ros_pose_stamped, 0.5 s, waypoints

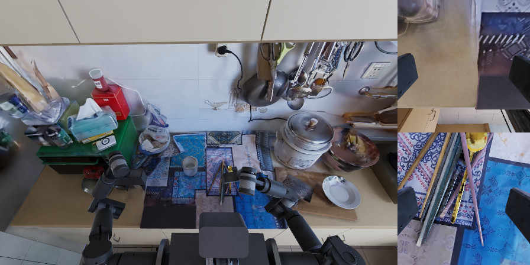R 416 -126 100, 33 6 -94, 17 -98 0, 82. L 367 406 98, -3 -2 -100, -1 -100 2, 86. Camera -48 46 1062, 64 2 -77, 1 -100 -2
right_pose: {position: {x: 0.4161, y: -0.1260, z: 0.0996}, orientation: {x: -0.981, y: -0.086, z: -0.171, w: 0.014}}
right_gripper: {position: 0.0816}
left_pose: {position: {x: 0.3666, y: 0.4062, z: 0.0980}, orientation: {x: 1.000, y: -0.004, z: -0.014, w: 0.008}}
left_gripper: {position: 0.0860}

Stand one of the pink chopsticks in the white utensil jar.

right_pose: {position: {x: 0.4149, y: -0.1482, z: 0.0513}, orientation: {x: -0.981, y: -0.189, z: -0.052, w: 0.010}}
right_gripper: {position: 0.0557}
